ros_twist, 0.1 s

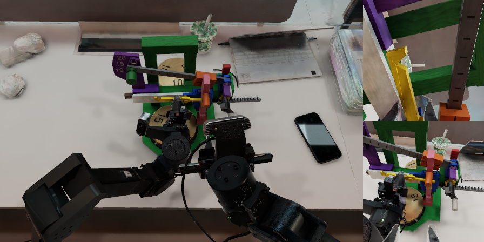R 285 -50 309, 86 26 -43, 27 -96 -3, 24. L 440 48 183, 99 15 -3, 6 -19 98, 19. Camera 17 -5 862, 48 4 -88, 11 -99 1

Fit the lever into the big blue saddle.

right_twist: {linear: {x: 0.000, y: 0.000, z: 0.000}, angular: {x: 0.00, y: 0.00, z: 0.00}}
right_gripper: {position: 0.024}
left_twist: {linear: {x: 0.003, y: 0.004, z: -0.004}, angular: {x: 0.00, y: 0.00, z: 0.00}}
left_gripper: {position: 0.025}
